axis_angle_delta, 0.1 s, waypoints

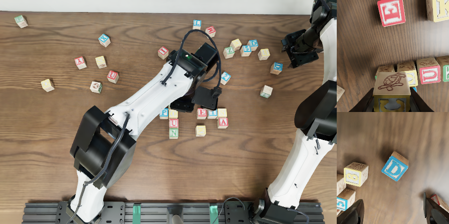R 489 -384 107, 16 -2 -99, -94 -32 -15, 55. L 330 -27 101, 6 -5 -100, -98 19 -7, 29. Camera 62 34 787, 32 -2 -95, 0 -100 2

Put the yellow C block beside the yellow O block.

right position: 1.6 -0.6 -3.4; rotation: 0.05 -0.06 -1.00 12.1; gripper: 5.4
left position: -1.4 -1.4 -0.2; rotation: -0.21 -0.16 0.96 9.1; gripper: 1.4
